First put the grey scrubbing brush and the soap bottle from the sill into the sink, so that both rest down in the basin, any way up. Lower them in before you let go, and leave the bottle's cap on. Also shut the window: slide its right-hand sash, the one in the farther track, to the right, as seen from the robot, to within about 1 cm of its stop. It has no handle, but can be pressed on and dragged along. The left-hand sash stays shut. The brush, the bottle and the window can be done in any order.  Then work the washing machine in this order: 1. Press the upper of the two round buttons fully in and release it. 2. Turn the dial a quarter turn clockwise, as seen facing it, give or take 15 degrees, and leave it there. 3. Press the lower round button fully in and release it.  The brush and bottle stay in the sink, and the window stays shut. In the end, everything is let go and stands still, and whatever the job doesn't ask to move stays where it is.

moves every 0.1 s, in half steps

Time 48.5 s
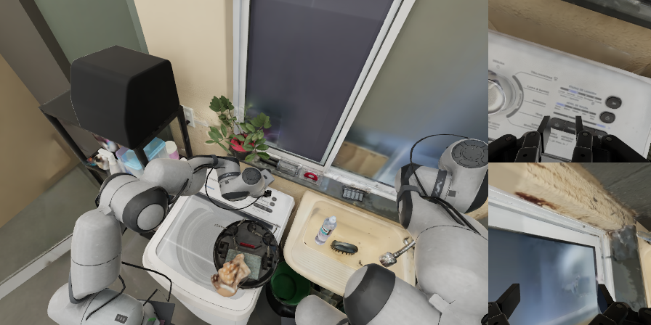C551 R684658374559571540463567435089e570610258 L524757405517593532598487486037e428638330

L427498514498464486523
L423498515497462484514
L435496513498468486512
L431498514498466486517
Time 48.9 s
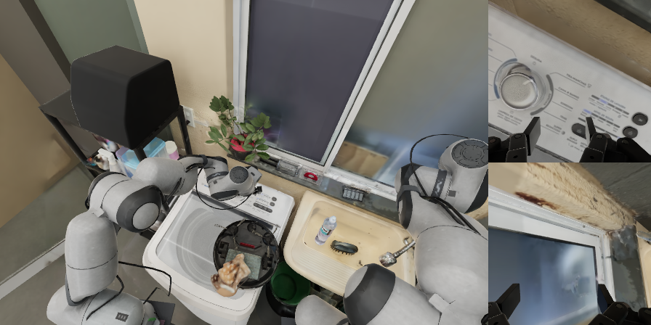C551 R684658374559571540463567435089e570610258 L513758408517593533598481503055e424635328

L435496513498466486513
L439496512499468485514
L458494506501476489506
L463494504499480492514
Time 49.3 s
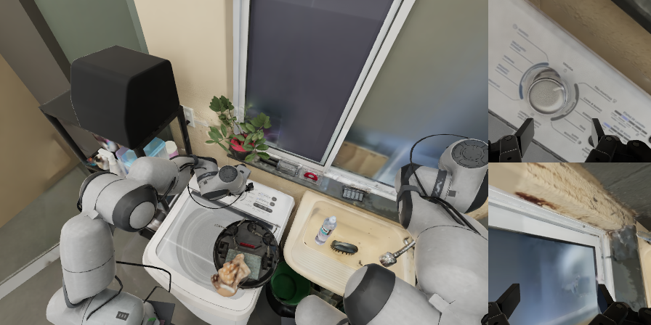C551 R684658374559571540463567435089e570610258 L504759411517593534596476517069e421633327

L472494503499482492514
L474494504499484492512
L477494506499486492500
L478494505500486494500
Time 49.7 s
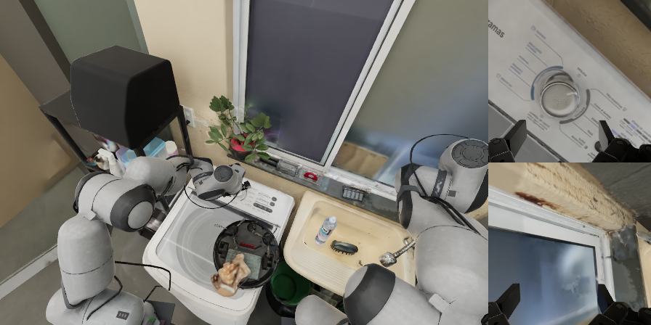C551 R684658374559571540463567435089e570610258 L499759411517592534593474524083e420632326

L482494504502488493500
L484494503502488493500
L484494503502490493500
L489494504501492496500
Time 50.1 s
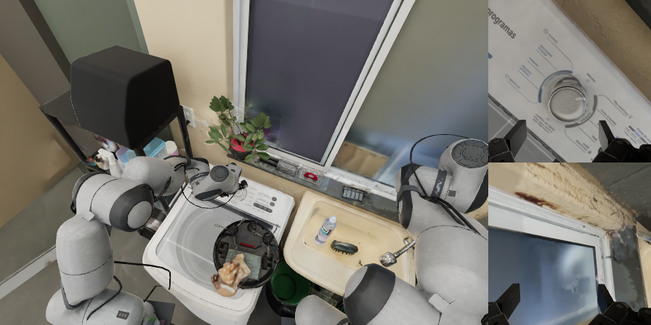C551 R684658374559571540463567435089e570610258 L496760412518592534591471529083e419632326

L494492502501494497500
L498492501
L502492499
L502492499
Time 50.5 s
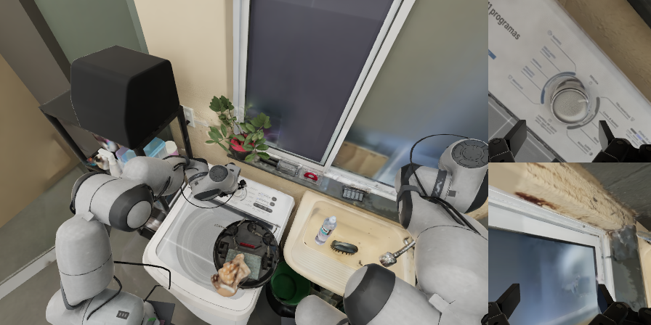C551 R684658374559571540463567435089e570610258 L496760412518592534591471530083e419632326

L502492499
L502492499
L502494499
hold
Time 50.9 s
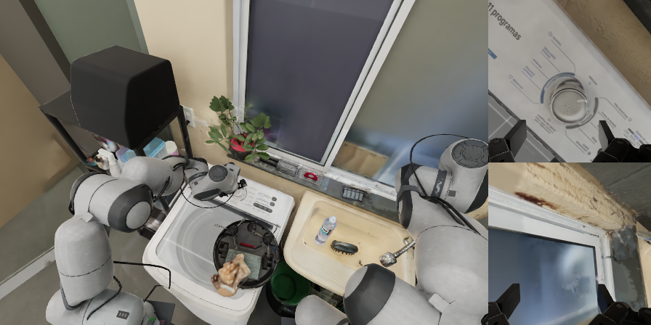C551 R684658375559571540463567435089e570610258 L496759412518592535590470531083e419631325

hold
hold
hold
hold
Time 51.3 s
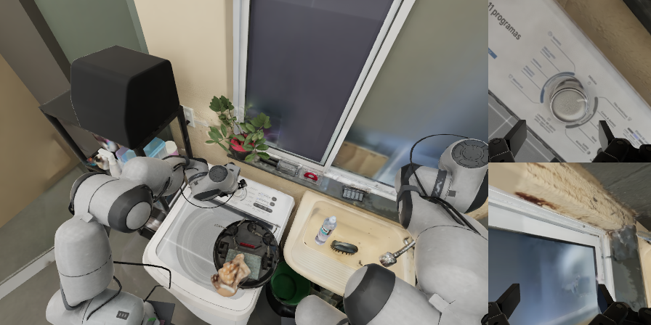C551 R684658375559571540463567435089e570610258 L496759412518592535590470531083e419631325

hold
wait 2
L506522513
L512542523
L519560534502500499500
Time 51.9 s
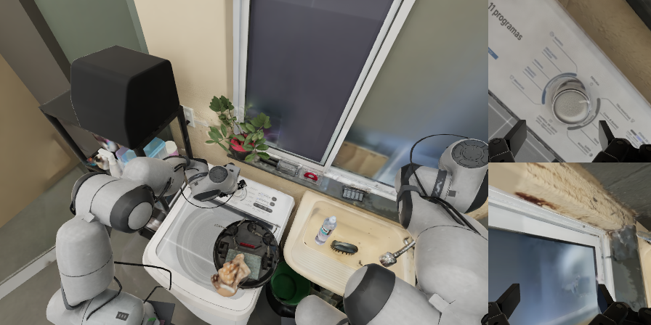C551 R684658374559571540463567435089e570610258 L495760412517592536590471531083e420631325

L529572543
L533570544
L533564542
L527550537
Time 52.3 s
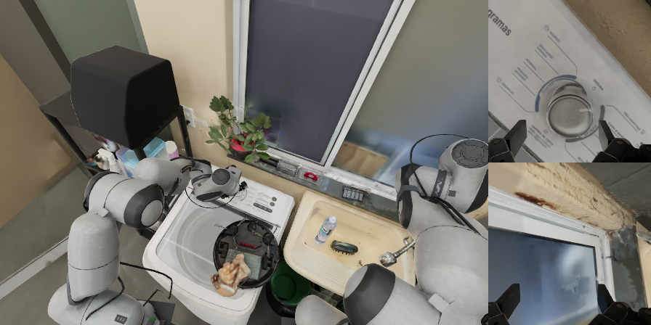C551 R684658374559571540463567435089e570610258 L497767415517592536590471532083e424637330

L524540534
L518528530504500499500
L516522524
L515518520504500499460
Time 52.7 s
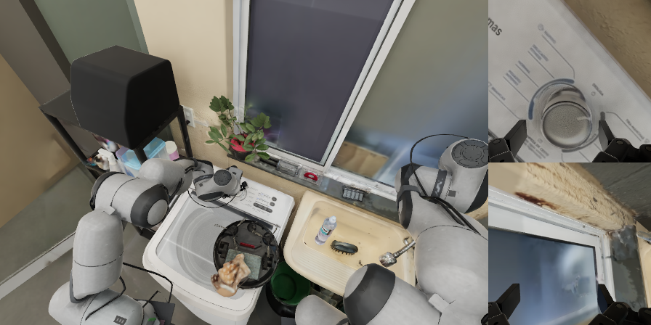C551 R684658374559571540463567435089e570610258 L498771418517591537590470532081e426640332

L514514516502502499460
L511514515502502499460
L509514516499502498460
L507518515500500500460
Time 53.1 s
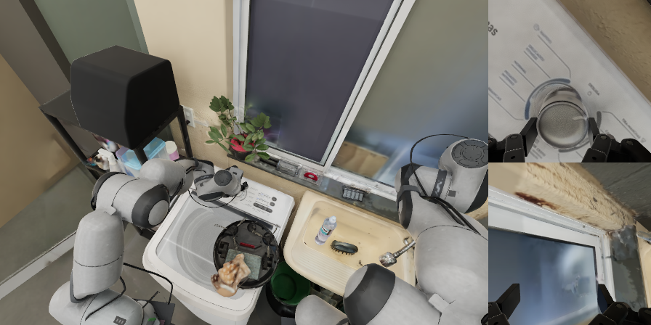C551 R684658374559571540463567435089e570610258 L499771418518591537590470531061e426640332

L507518515500500500460
L507516515500500500460
L507516515
L507518515
L506516513
L505516515
L507516515503518508490
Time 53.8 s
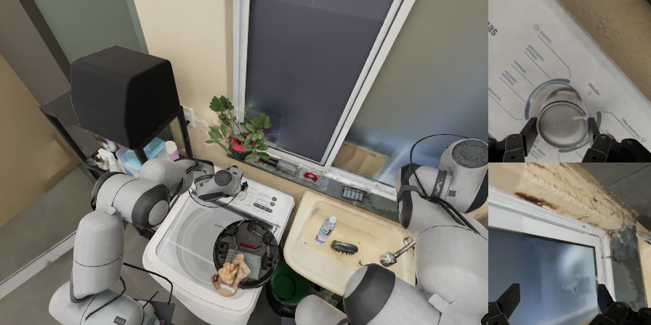C551 R684658374559571540463567435089e570610258 L499771418518591537590470530061e426640332

L506516513506534513490
L507518515511566526490
L507516515516590537490
L507516515519612546490
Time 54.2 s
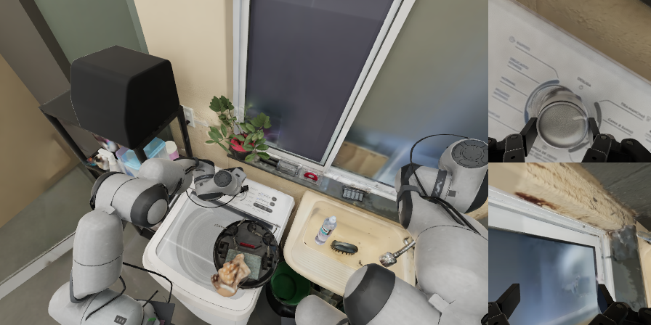C551 R684658374559571540463567435089e570610258 L499771418518591538598479505061e425640333

L507516515521626552490
L507516515522630554490
L509516514523630556490
L509516514521618552490
